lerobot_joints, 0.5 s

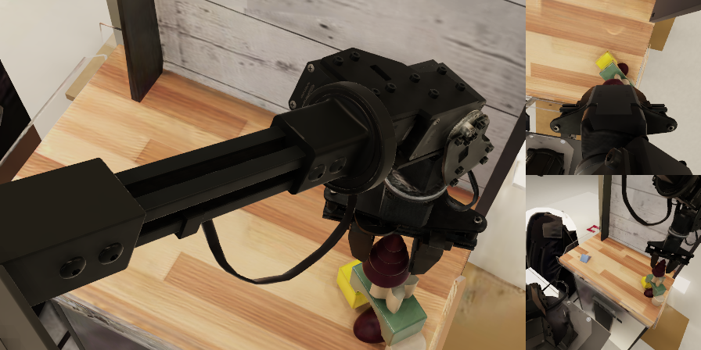R joints -26 2 23 1 64 -38, 261 -120 125, 0 0 -100, 21 -98 0, 27. Camera 11 -144 601, 47 23 -85, 44 -90 0
{"j1.pos": -25.6, "j2.pos": 2.2, "j3.pos": 23.2, "j4.pos": 1.4, "j5.pos": 64.3, "j6.pos": -38.3, "grip.pos": 53}

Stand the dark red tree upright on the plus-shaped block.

{"j1.pos": -27.8, "j2.pos": 3.2, "j3.pos": 23.2, "j4.pos": 1.7, "j5.pos": 63.4, "j6.pos": -39.6, "grip.pos": 0}
